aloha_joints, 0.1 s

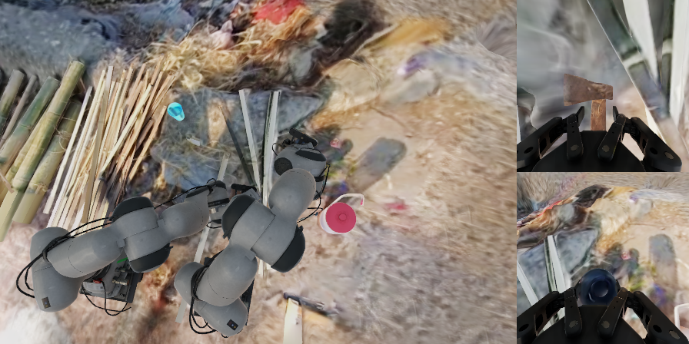R joints -30 35 2 -108 -118 183 110, 638 -484 277, 55 -23 -80, -36 -93 2, 69. L joints -63 60 6 -101 5 162 -66, 351 -250 37, 11 5 -99, 3 -100 -4, 64. Camera 201 -361 1450, 23 4 -97, 17 -98 0
[-1.096, 1.055, 0.104, -1.759, 0.083, 2.825, -1.152, 0.72, -0.526, 0.604, 0.035, -1.889, -2.053, 3.189, 1.915, 0.77]

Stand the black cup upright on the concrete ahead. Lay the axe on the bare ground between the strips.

[-1.095, 0.982, 0.094, -1.812, 0.085, 2.788, -1.141, 0.72, -0.472, 0.595, 0.061, -1.907, -2.028, 3.154, 1.893, 0.32]
